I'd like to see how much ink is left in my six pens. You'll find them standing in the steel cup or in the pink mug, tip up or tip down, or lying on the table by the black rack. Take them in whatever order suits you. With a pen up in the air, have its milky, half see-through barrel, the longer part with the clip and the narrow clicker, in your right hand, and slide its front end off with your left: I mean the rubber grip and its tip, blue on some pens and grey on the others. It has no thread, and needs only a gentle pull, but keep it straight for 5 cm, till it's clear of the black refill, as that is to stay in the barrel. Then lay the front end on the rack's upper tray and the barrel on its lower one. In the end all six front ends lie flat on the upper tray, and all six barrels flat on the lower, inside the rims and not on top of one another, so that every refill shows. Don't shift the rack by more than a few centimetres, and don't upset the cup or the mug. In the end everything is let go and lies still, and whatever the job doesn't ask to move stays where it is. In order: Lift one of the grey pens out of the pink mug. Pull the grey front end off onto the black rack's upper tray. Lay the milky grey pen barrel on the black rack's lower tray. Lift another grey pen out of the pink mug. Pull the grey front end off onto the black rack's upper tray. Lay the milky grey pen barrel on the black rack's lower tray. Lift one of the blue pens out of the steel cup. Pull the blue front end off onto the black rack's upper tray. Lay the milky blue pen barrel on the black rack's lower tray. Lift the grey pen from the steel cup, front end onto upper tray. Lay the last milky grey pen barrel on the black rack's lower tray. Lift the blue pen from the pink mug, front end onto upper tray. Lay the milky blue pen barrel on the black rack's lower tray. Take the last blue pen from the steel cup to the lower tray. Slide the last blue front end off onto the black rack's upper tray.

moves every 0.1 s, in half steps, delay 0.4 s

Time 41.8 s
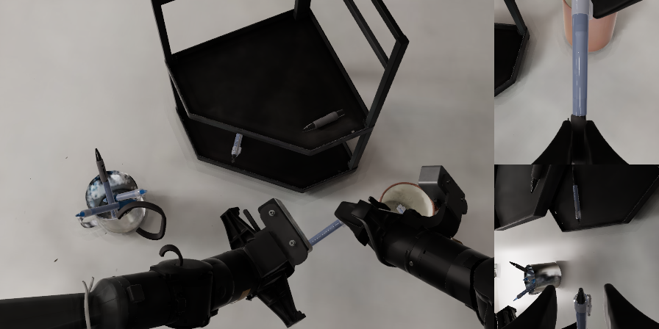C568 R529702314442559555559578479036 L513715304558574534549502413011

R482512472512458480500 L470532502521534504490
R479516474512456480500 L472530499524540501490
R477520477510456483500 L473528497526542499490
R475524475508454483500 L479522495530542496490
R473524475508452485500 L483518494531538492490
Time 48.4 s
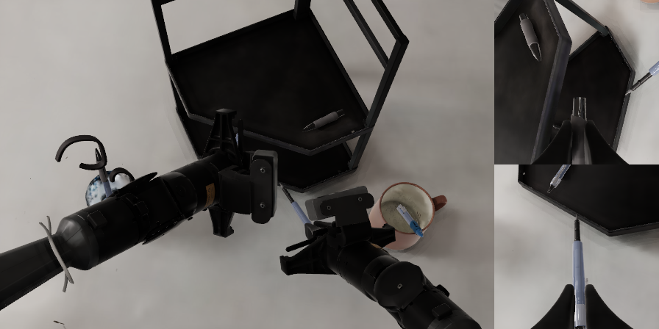C568 R519723315463575555592521533010 L499705336551569551494562422011

R483496538519524494492 L520442518480482488490
R479494539521526493492 L521438520480482488490
R465498545524530495492 L523440523476480485490
R449504547527532493492 L524448527470476486490
R457500540524528495492 L517464522474480489490
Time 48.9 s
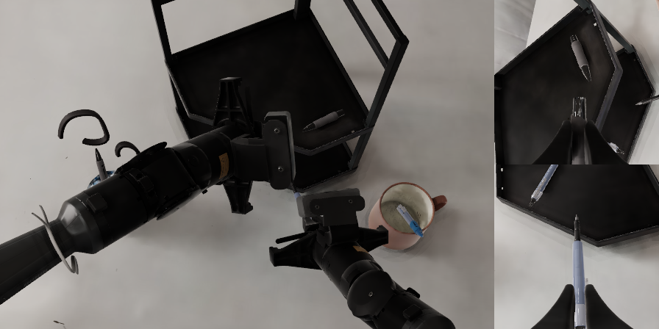C568 R518726319476572564597514521010 L504691340550569553507558419011

R457502540524530497492 L517482520472482489490
R451506544526530497492 L519494524470482490490
R455506542526530497492 L519496522472484489490
R458508550528532499492 L521510526469484490490
R461510559532536500492 L526524531464482488490
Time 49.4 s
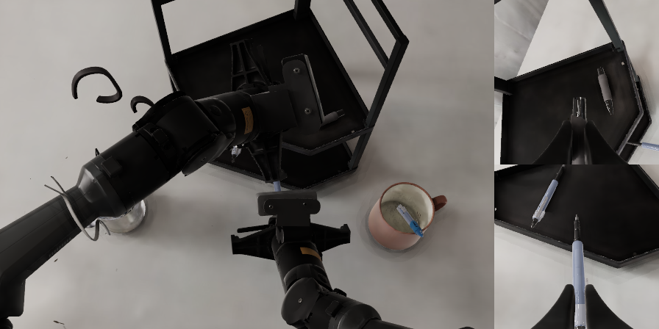C568 R509730325489566574599505510010 L510681344550571549522545413011

R474508570530536500492 L528540533460482489490
R491504572528534501492 L528552531460482489490
R505498570520524502492 L523554525465484492490
R518494566514518502492 L519548520471488494490
R520490550510512503492 L509528511481492496490
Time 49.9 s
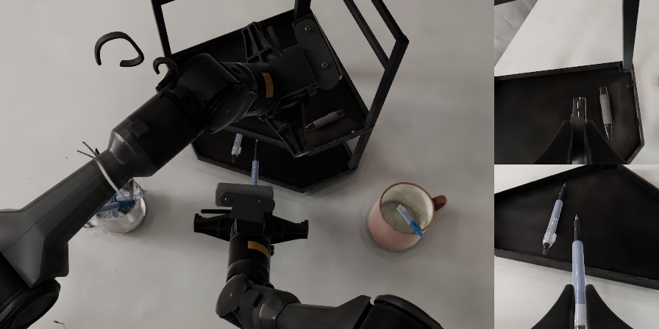C568 R499735334505555583600501493010 L515682350551576541534525410011

R516488544510506501492 L507520505490496497490
R509488541508504501492 L506514503494498497490
R507488537508502501492 L506512503
R504492532506502501492 L507512505
R503494528506502501492 L505510507
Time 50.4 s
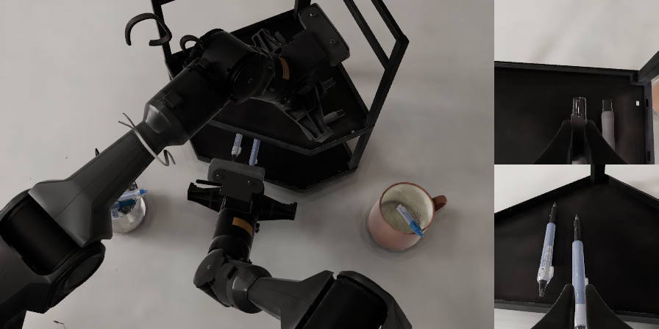C568 R498739347517547586598502479010 L521696356551582528545502411011

R503494526 L503512506
R503494522 L502510504
R502498518 L500510502
R502502518 L500510502
R502500518 L500510502
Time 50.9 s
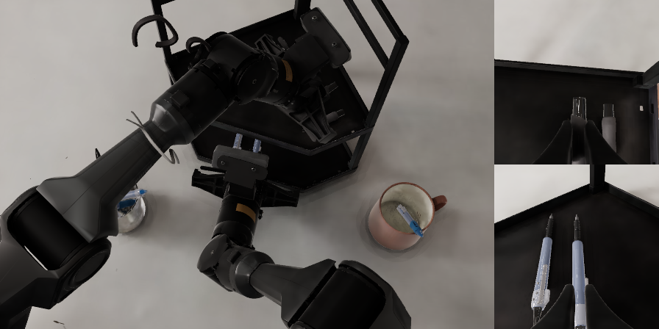C568 R499740352518546587598503478010 L522699356551582526546500411011

R500494516
R499492510
R499492508
R501492506 L500496500
R501492506 L500496500
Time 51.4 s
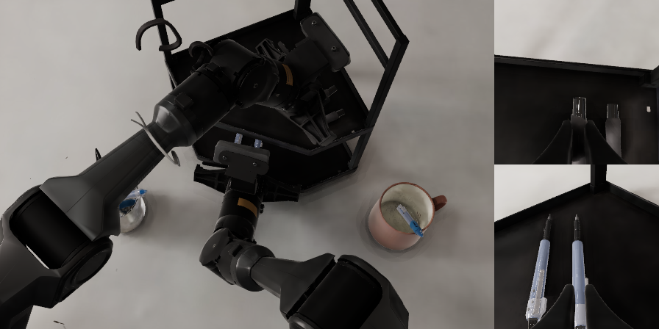C568 R500742355518546587598502478010 L522703357551582526546499411011

R501492506 L500496500
R501492506
R501492506 L500496500
R502492504
R502494502
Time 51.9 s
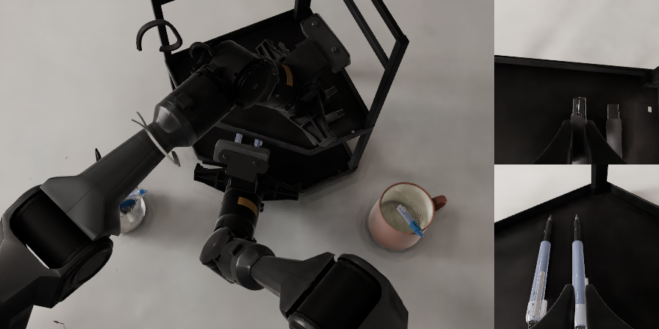C568 R500742355518546587598502479010 L523703357551582526546499411011

R502494502
R502494502
R502496502
hold
hold
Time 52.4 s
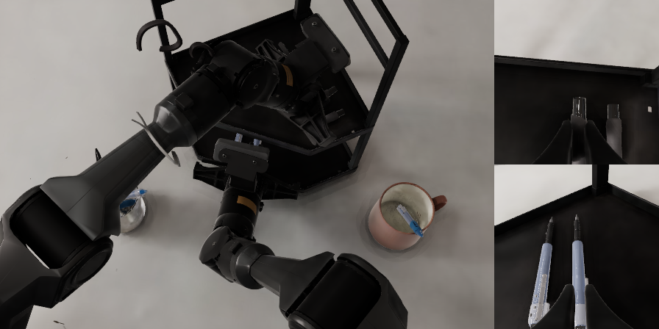C568 R500742356518545587598503478010 L523703357551582526546500411011

hold
hold
R500498500500500500515 L500498500500498500514
R500500500500500500515 L500498500500498500513
R500500500500500500511 L500498500500500500509
hold
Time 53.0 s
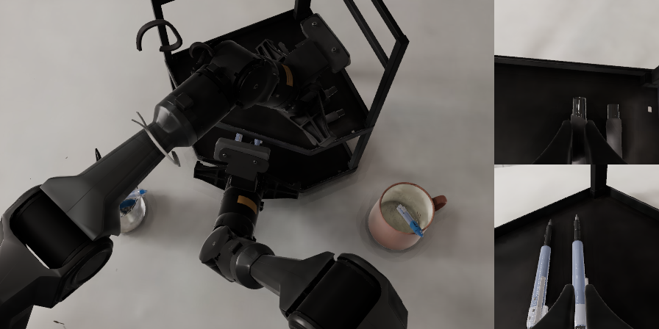C568 R500741356518544588597503478010 L523703357551582526546500411011

hold
hold
hold
R498498496 L498498498
R497498494 L496494499
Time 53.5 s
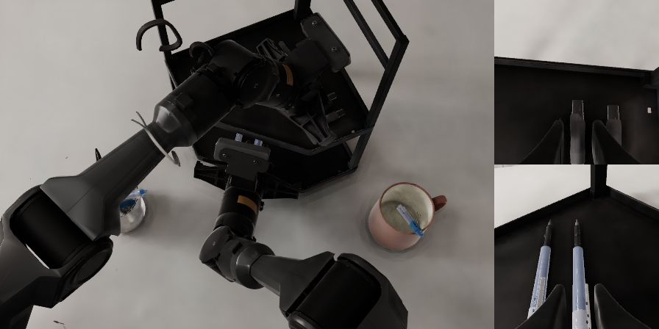C568 R500741356519544588597503478023 L523702357552582526546500411023

R493492479 L493476495
R489486463 L489460493
R484480437498498500500 L479448493498496498500
R478478422498496500500 L469444492496494497500
R484486439 L473464495496494499500
R475484445498490496500 L469470492492492497500
R465480442495480495500 L462472489487488494500
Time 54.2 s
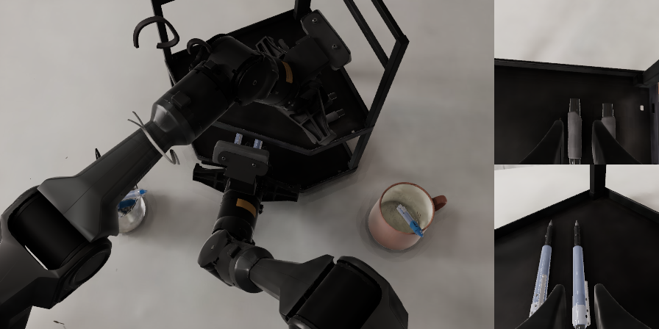C568 R499740353519544588598503478023 L522699356552582526545499411023

R450476442495468491500 L452472484485486490500
R437476443494460487500 L447474480483484490500
R429478448492454483500 L449478480483486490500
R427480449492450483500 L453480480483486490500
R429482448494448483500 L455484477483486490500
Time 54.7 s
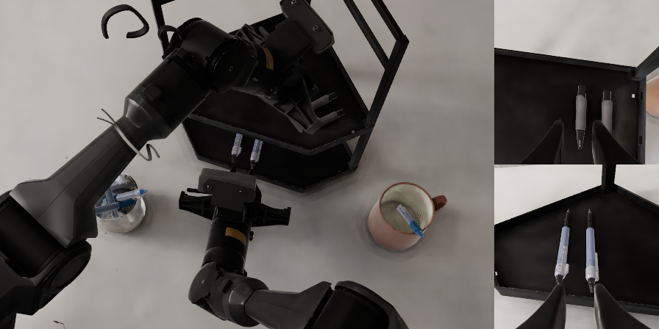C568 R494735342513544589599501485023 L516690355553581526550495413023

R431484450494448483500 L459486477483486492500
R433486450496450480500 L461488479485488492500
R433486450496450480500 L463490480487488494500
R436488452498450480500 L467492480487490494500
R438488453498448480500 L470494482487490494500
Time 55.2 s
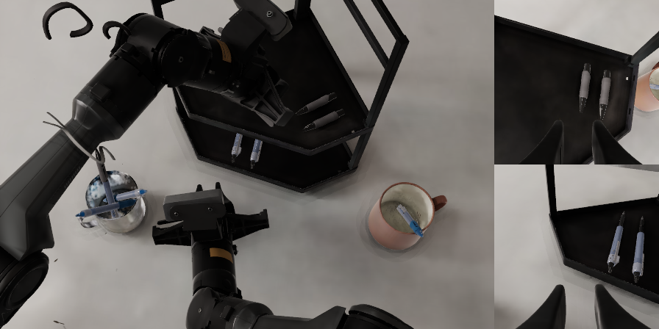C568 R481729333490546588598492515023 L506683351556579524558484420023

R440488457498448480500 L471494481487490494500
R443488459500448480500 L474496483489492493500
R443488463500450480500 L478496483489492493500
R443486467502450482500 L478498483491492495500
R444484475502450482500 L480498484491494495500
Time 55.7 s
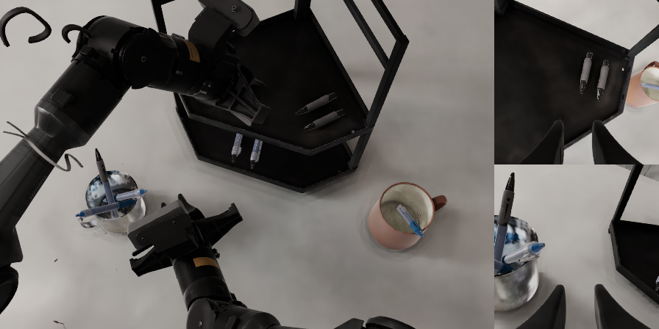C568 R468725326467548581587481546023 L499679348558578524563476426023

R447482480502450482500 L480498486491494495500
R450482484504450481500 L482498488491494495500
R454482486504450481500 L484500486491494495500
R456482487504452481500 L486502486492494497500
R463486491502454482500 L486502488492494497500
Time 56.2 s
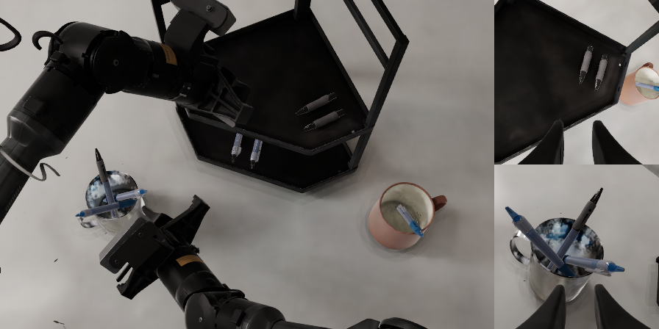C568 R458722320449553567563470572023 L494676346560577524565471430023

R475494491500466486500 L491504489494496497500
R479504491498466486500 L491504491494498497500
R481508490498466486500 L493504491494498499500
R483508490498466486500 L493504491
R483506490498464486500 L493506489496498499500
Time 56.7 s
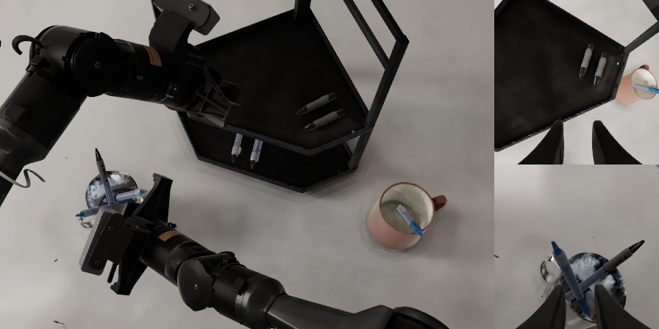C568 R449717320436557551535462586023 L491675344561576524567468433023

R483504490496462486500 L491506489494496497500
R487506490495468489500 L491506493494496497500
R492506487496464486500 L493504495496496497500
R494506485498458482500 L493502493496496497500
R496506484496468486500 L495504495
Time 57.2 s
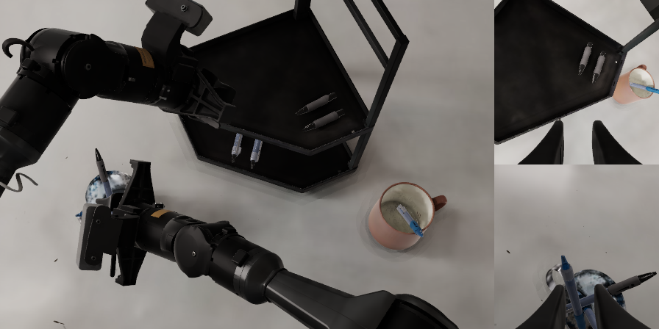C568 R445716321431562538512458590023 L490674343561575524567466434023

R498508484497480490500 L498504496
R500510486495490495500 L498506498
R498510486496494497500 L498508498
R499510488496496499500 L500508498
R499508488496496499500 L500506498
